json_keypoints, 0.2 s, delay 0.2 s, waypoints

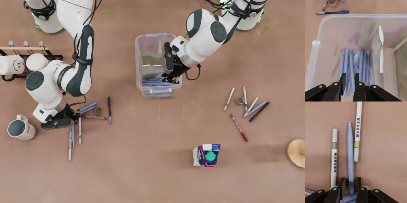R 572 -359 15, 15 3 -99, 15 -99 0, 26. L 399 81 126, 3 -47 -88, -100 -7 1, 20. Camera 860 38 1059, -35 -1 -94, 1 100 -2
{"right": {"points": [554.0, -362.2, 133.9, 568.7, -336.4, 15.4, 575.7, -381.5, 15.3]}, "left": {"points": [396.2, 137.6, 231.9, 379.4, 79.4, 126.3, 419.5, 82.3, 126.0]}}

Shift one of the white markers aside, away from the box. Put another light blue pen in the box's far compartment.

{"right": {"points": [554.2, -362.7, 129.6, 570.4, -336.6, 11.4, 578.0, -381.4, 11.3]}, "left": {"points": [405.6, 176.7, 302.3, 389.4, 119.4, 196.2, 429.9, 122.2, 196.2]}}
